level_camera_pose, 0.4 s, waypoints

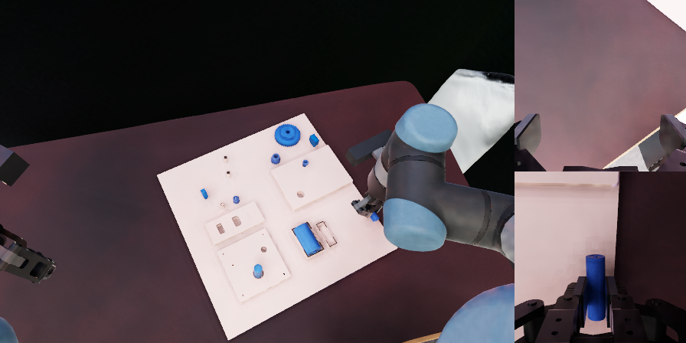R 237 715 302, 0 100 0, 87 0 49, 13. L -284 440 130, 2 100 4, 89 0 -46, 85. Camera 759, 0 88 48, 100 0 0
R559679326500600500587500549013 L429610282502600504589500454085

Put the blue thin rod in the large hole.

R535677313500600500589500545000
